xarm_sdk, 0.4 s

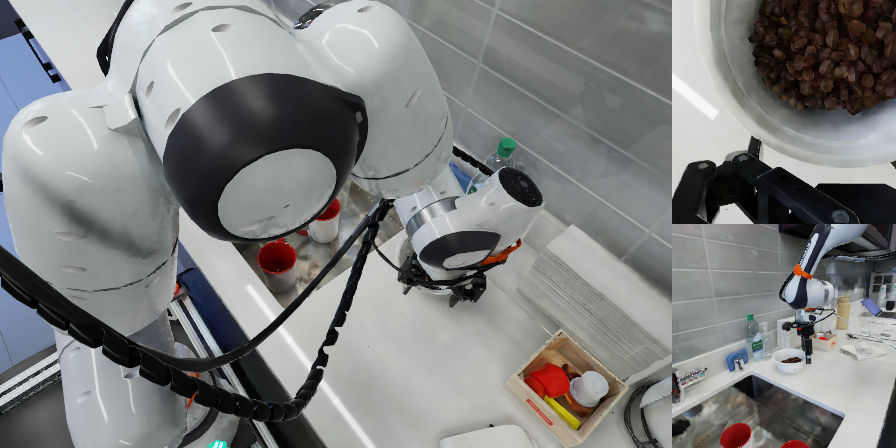R 456 -73 32, -15 12 -98, 66 -73 -19, 88. Camera 90 -270 805, 34 47 -82, 81 -59 0
arm.set_servo_cartesian([456.1, -72.6, 31.5, -169.3, 1.6, 42.4])
arm.set_gripper_position(850)

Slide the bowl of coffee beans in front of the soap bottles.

arm.set_servo_cartesian([479.5, -58.7, 29.0, -168.2, 0.9, 41.5])
